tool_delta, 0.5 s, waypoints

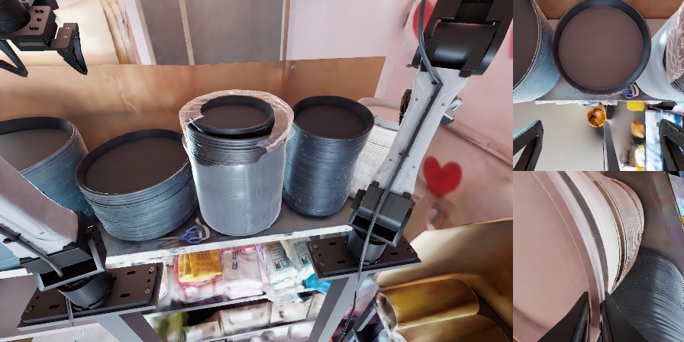R 464 339 666, 8 93 36, -33 37 -87, 12. L -374 114 447, -10 88 47, 99 2 17, 98. Camera 697, 0 62 78, 100 0 0

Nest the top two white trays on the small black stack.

R482476404507501499488 L500500500500500500501
